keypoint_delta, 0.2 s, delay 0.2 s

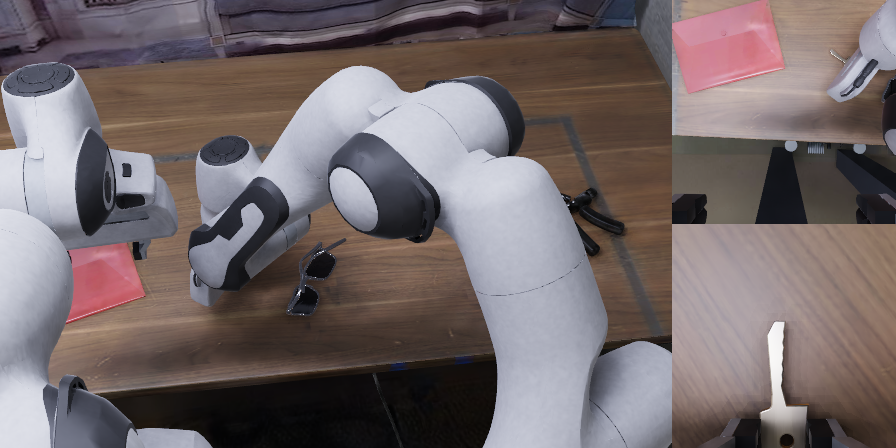R -159 1134 816, -2 100 -3, 47 3 88, 23. L -290 852 642, 1 100 -2, 99 -1 16, 78. Camera 1148, 0 78 63, 100 0 0

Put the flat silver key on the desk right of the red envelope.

R498502501507502510504499502
